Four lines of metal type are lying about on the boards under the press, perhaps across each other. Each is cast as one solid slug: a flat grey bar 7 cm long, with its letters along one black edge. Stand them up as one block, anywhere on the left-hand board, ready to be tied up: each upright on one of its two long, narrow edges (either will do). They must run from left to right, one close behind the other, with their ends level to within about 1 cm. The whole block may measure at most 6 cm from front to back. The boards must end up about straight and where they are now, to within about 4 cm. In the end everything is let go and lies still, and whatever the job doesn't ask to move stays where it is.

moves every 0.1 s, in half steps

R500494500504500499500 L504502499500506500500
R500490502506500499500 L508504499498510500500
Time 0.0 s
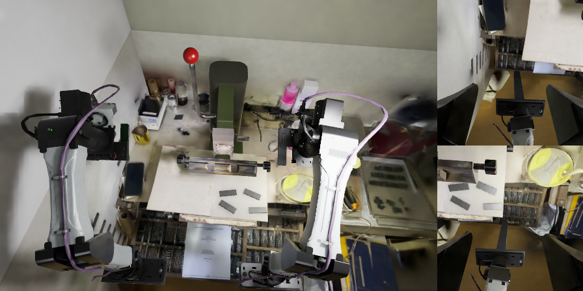C557 R563660338500588548600502496087 L426661343501589545600500499087

R500478502514500498500 L516512496496520501500
R502466500522498497500 L524516495496530503500
R503442494536498497500 L545530490492552503500
R502422484546498496500 L561536488491570505500
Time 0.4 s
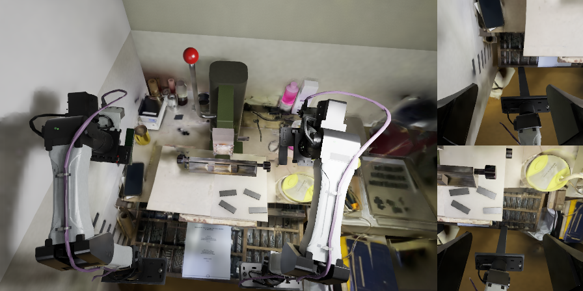C557 R563658339501585552600502496087 L428665343503591541599501489087

R503418477546500494500 L580550483487590508500
R499428478540500495500 L592558477487604510500
R500452484528500496500 L600564476486610514500
R503470490518500498500 L600566476488612516500
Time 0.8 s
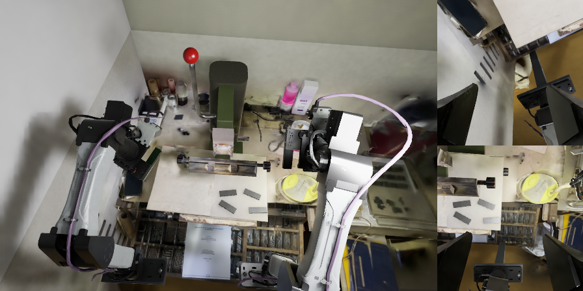C557 R563648334504574568600500494087 L444677339515596524579503439087

R501480496512498498500 L598566479492612517500
R500484498510498499500 L594570481493612521500
R498484500510496499500 L593572483495612525500
R498484500510496499500 L591574490500612526500
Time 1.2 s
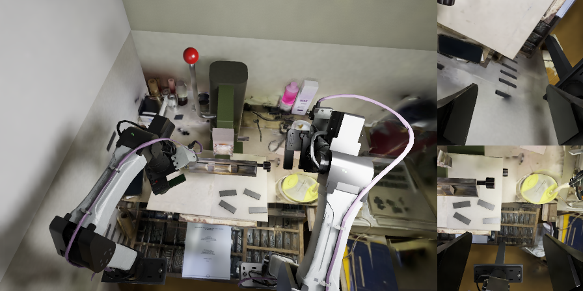C557 R564647334504573568600500494087 L461689335515598510531505405087

R498484500510498499500 L588576492504612530500
R500484500510498499500 L586576494508612529500
R500486498508498499500 L591574498512614531500
R500490498506498499500 L593574503516614532500
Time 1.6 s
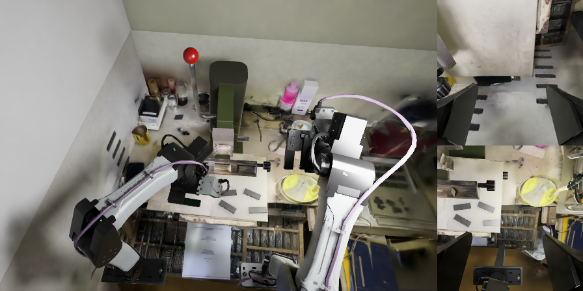C557 R564646334504571570600500494087 L478702332506600506472507404087

R498496500 L601572513522614531500
L606572520526614529500
L611570531530610526500
L618570538534608524500
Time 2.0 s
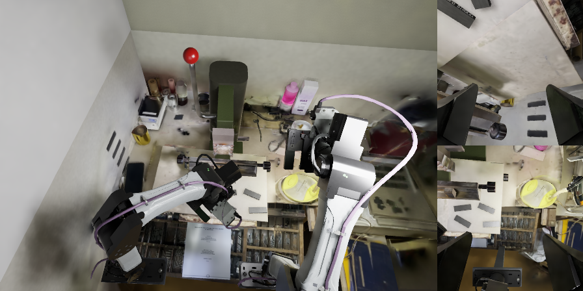C557 R564645334504570571600500495087 L495714333499599516424510436087

L613566543533598522500
L605564544531588520500
L582554541526570517500
L566548537520558513500
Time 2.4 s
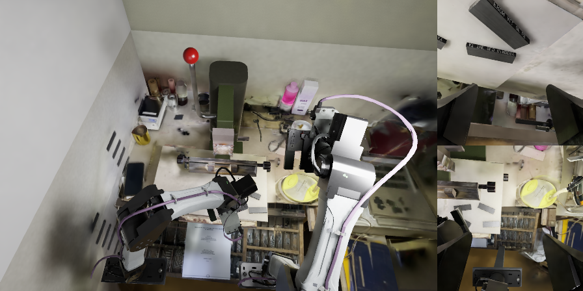C557 R564645334504570571600500495087 L511725338501596528404510472087

L546536526514542512500
L531532518510532513500
L517524508506522511500
L508518503503516510500
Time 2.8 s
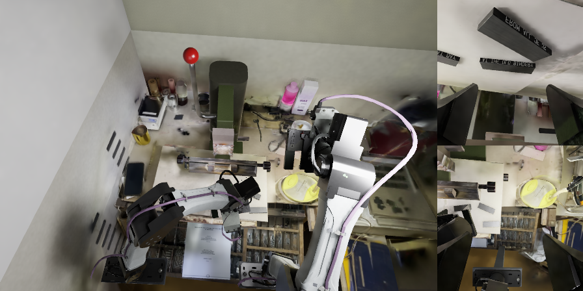C557 R564645334504570571600500495087 L516730341503595532401508486087

L502510500501510510500
L497510496501508510500
L495510495501506510500
L495508497501506508500
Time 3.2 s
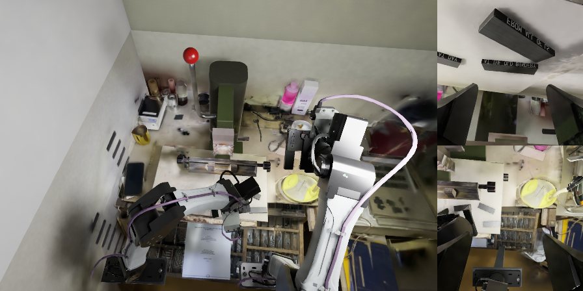C557 R564645334504570571600500495087 L516731342503594533401508487087

L495508495499506508500
L495508495499506508500
L495508495499504508500
L495504495499502506500
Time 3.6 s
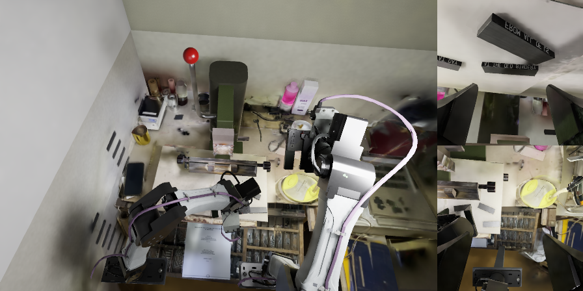C557 R564645334504570571600500495087 L516732341502594533401506489087

L495502497
L496498499
L496498499
L496498499
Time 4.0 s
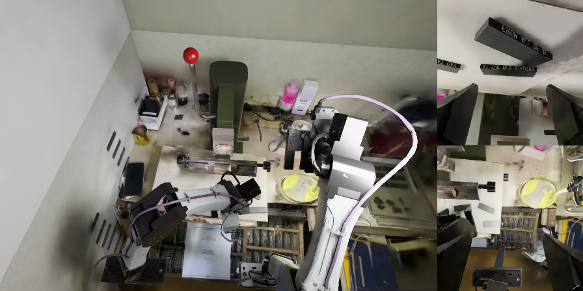C557 R564645334504570571600500495087 L516732341501594533401505490087

hold
hold
hold
L502496502
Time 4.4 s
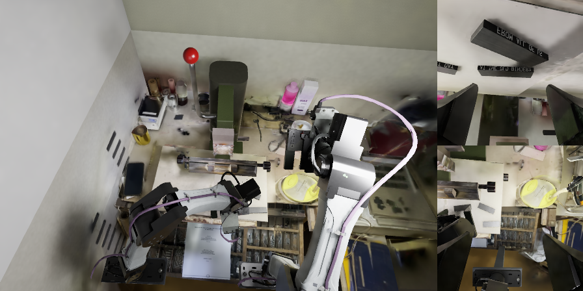C557 R564645334504570571600500495087 L515732341500595532401503490087

L505496503
L505496503
L502498502
hold
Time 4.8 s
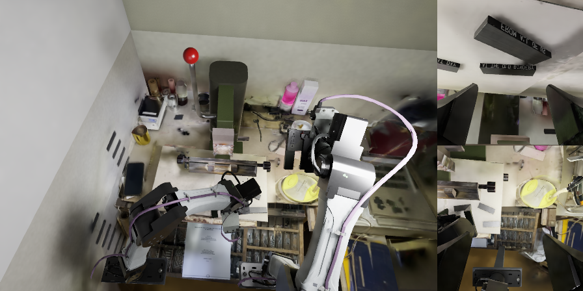C557 R564645334504570571600500495087 L516731341500595533401504490087

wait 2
L500502502
hold
L505506505498500502500
L509510509
L512516511499500504500
L509520509497500505500
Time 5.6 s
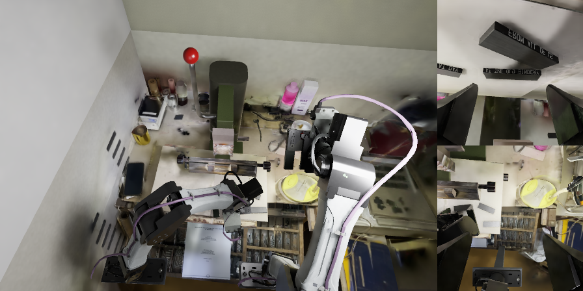C557 R564645334504570571600500495087 L517734342499595532401503490087

L505520507
L501518504497500505500
L500514502
L502510502
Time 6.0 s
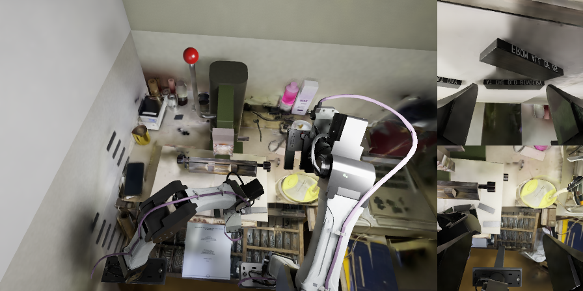C557 R564645334504570571600500495087 L518737342497595531401500490087

L502504502
hold
L503500504
L503498504
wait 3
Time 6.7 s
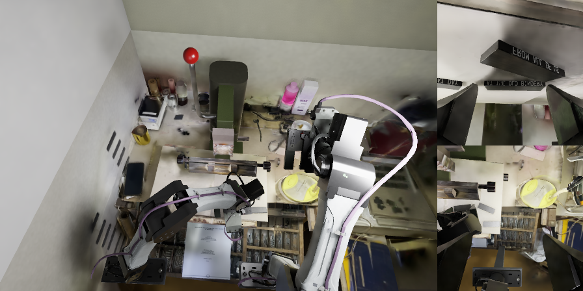C557 R564645334504570571600500495087 L518737342497595531401500490087

hold
hold
hold
L500502500498500502472
L500502500498500502472
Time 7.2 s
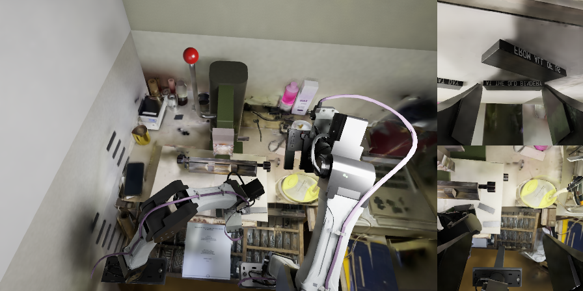C557 R564645334504570571600500495087 L518737343497595531400500490073

L498502500498500502483
L496502499500500500490
L496502499500500500490
L496502499500500500490
L491498495498498500490
L489494491496496501490
L479486481494488501490
L470478472490482501490
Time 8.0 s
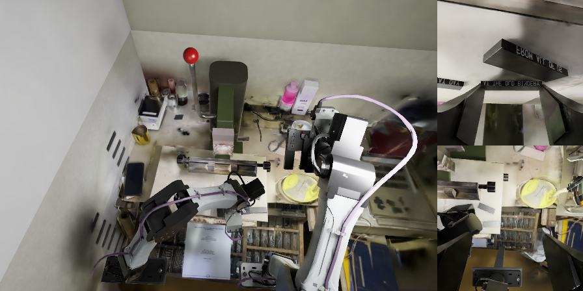C557 R564645334504570571600500495087 L518737342496595530401500489069

L451462450480464505490
L436446428472448504490
L435424410463426497490
L442404399460408489490
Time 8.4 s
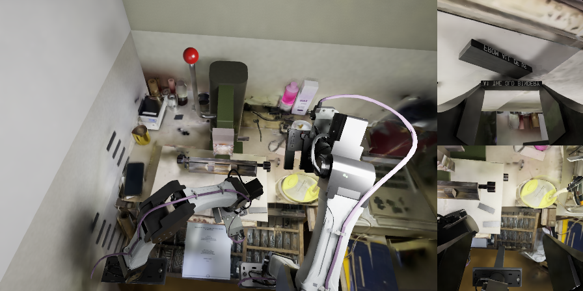C557 R564645334504570571600500495087 L510734334488598515406493467069

L468396412458394475490
L482404426459388467490
L493422450460382457490
L504436467463380451490
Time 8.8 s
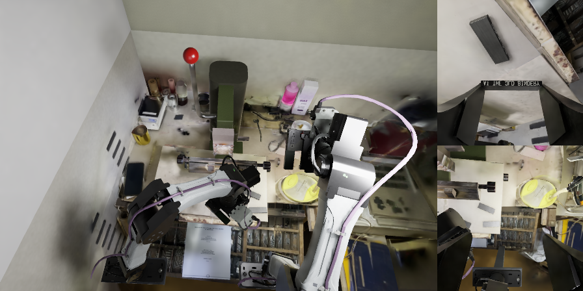C557 R564645334504570571600500495087 L507723328501600494434496425069

L512444484470382444490
L522450497476384439490
L521460505483390436490
L526462517491394435490
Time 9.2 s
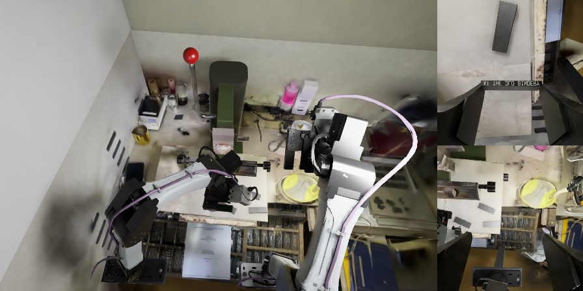C557 R564645334504570571600500495087 L504719328527596492484497401069

L526462525499398434490
L529458534507402432490
L528456543515404431490
L527454549519406433490
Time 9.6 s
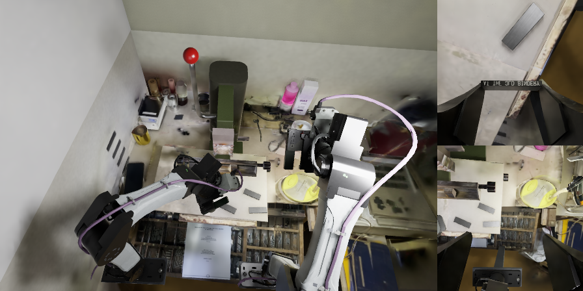C557 R564645334504570571600500495087 L500720329546588511531495405069

L522450556527406434490
L517448564534406435490
L509446567542408436490
L503440568548408435490
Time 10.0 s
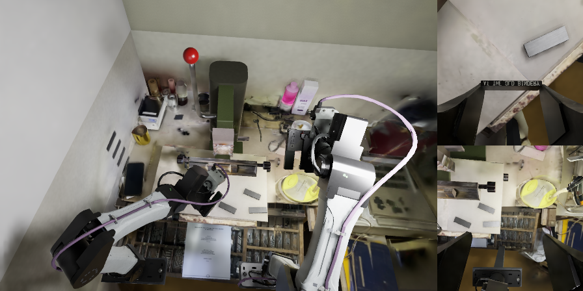C557 R564645334504570571600500495087 L496722332549577541567496426069

L501438564554412436490
L500432559558418438490
L499428555560424439490
L495424551562426439490
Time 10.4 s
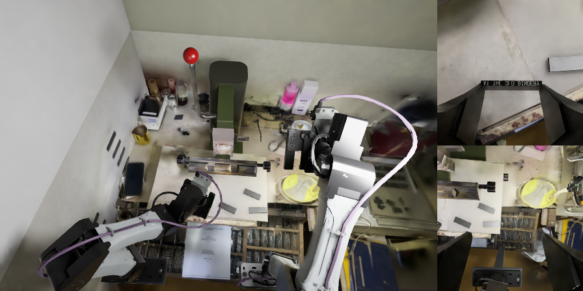C557 R564645334504570571600500495087 L492725334540563567586498449069

L496424547563432441490
L494430541561436443490
L492448533552444453490
L491460525545452460490
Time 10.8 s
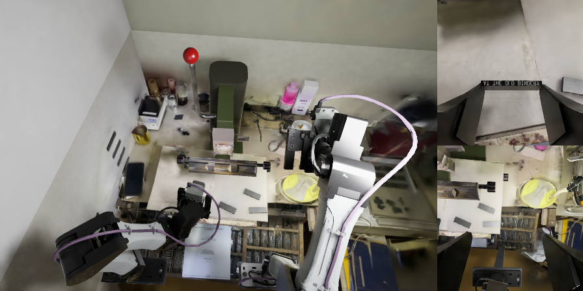C557 R564645334504570571600500495087 L489726336526543587596499471069

L497464521538462467490
L498470516530470472490
L500476512525476474490
L501482508519482479490
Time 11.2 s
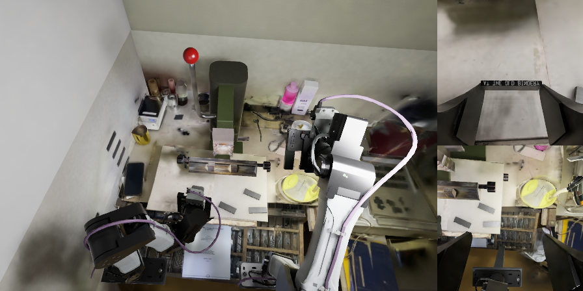C557 R564645334504570571600500495087 L487730338514533593599502484069

L503486506514488482490
L505484505510490483490
L509476505511492480490
L511472507511494478490
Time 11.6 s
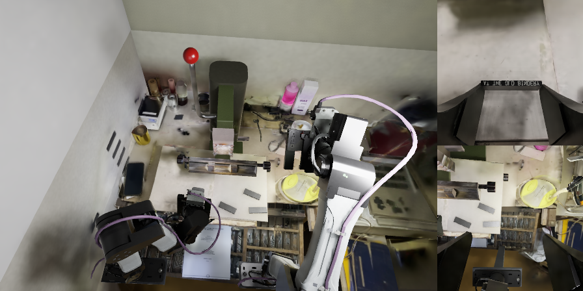C557 R564645334504570571600500495087 L485732338511533594599505486069

L513468506511494478490
L513466506511494478490
L513466506511494478490
L513466506511494478490
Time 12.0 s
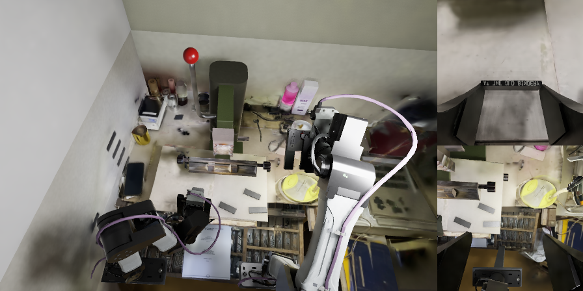C557 R564645334504570571600500495087 L485732338511533594599505487069

L513468506511496478490
L513472504510498483490
L508478503506498487490
L504488499503500494490
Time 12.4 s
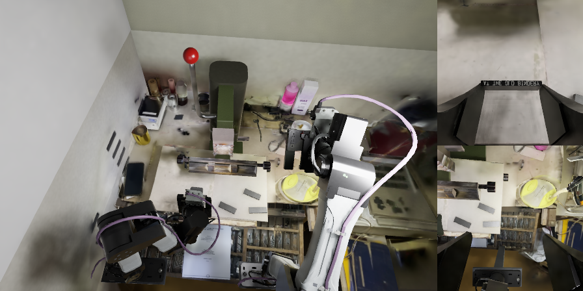C557 R564645334504570571600500495087 L487729339512528595599497489069

L500494500
L500496500
hold
hold
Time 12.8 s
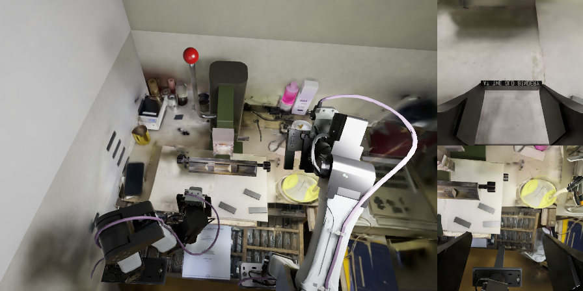C557 R564645334504570571600500495087 L487728339512527596599496489069

hold
hold
hold
hold
L498504498
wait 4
L502504502
L503506504
L503514506498500502490
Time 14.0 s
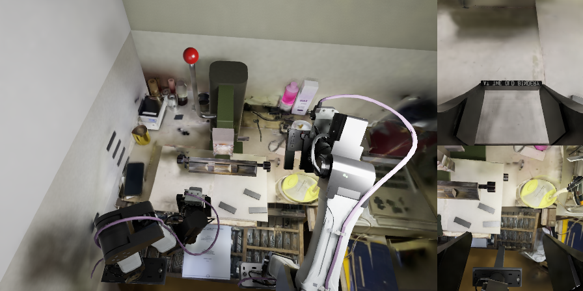C557 R564645334504570571600500495087 L487728339512527595599496489069

L503524506497500506490
L503530506495500509490
L505530507495498509490
L507522509497498506490
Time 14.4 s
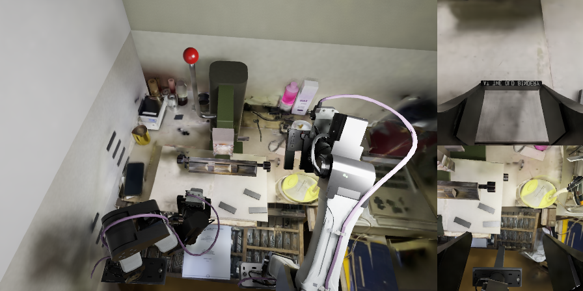C557 R564645334504570571600500495087 L486732338511530595599500488069

L509516509
L509512509
L507508509
L509506509
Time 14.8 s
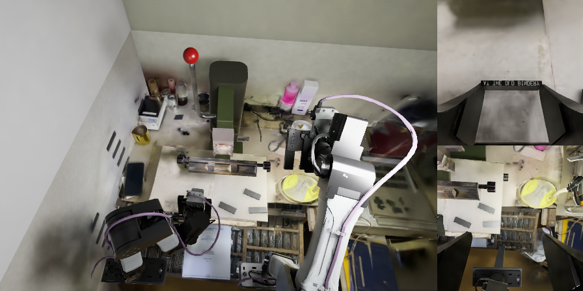C557 R564645334504570571600500495087 L486733338511531594599501488069

L509506509
L509506509
L505504507
L499504504
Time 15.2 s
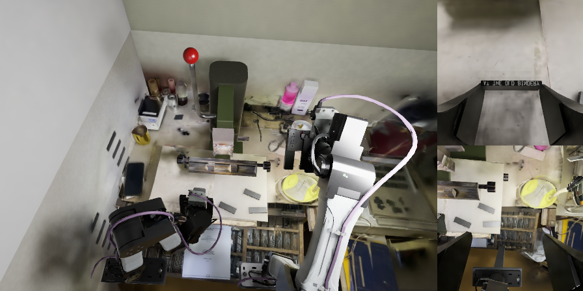C557 R564645334504570571600500495087 L488733339511531595599501489069

L496504503
L496502503
L496502501
L496502501
L496502499
L498502498
hold
L496502499
L498502498
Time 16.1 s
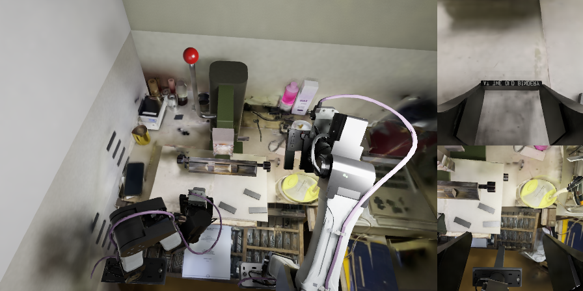C557 R564645334504570571600500495087 L488733339510530595599500489069

R496504501498496500500 L498502498500500502518
R494506499498492498500 L498502498500500502518
R488516498494484499500 L497500496500502502514
R481524496492476497500 L497498492
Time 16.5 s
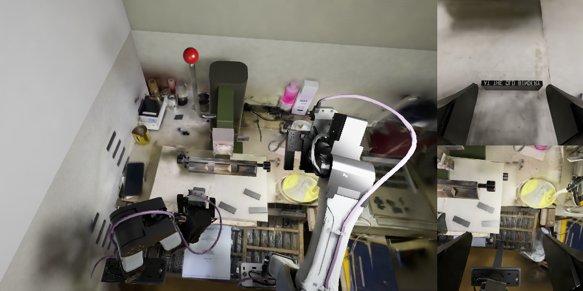C557 R563646334503571571600499497087 L488733339510530595599500489086

R469544494485460496500 L496496482498506500500
R458558492481448493500 L494494473498510502500
R446582489472430488500 L485498468493512505500
R438596488470418484500 L487500461489514508500
